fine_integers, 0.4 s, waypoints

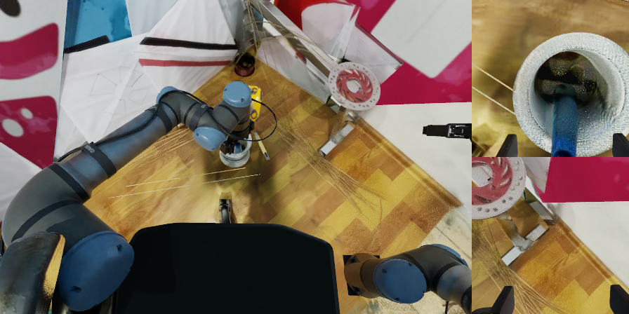R 382 -544 425, 49 -2 -87, -1 -100 1, 88. L 454 3 164, 0 0 -100, 71 -71 0, 87. Camera 73 3 986, 37 1 -93, 1 -100 0
38208,-54400,42467,30230,-146,7927,8758,45435,306,16395,-29008,-12055,-33,8727

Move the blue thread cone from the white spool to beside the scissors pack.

38210,-54404,42472,30228,-147,7928,8760,45258,363,16302,-28992,-12041,-6,4760
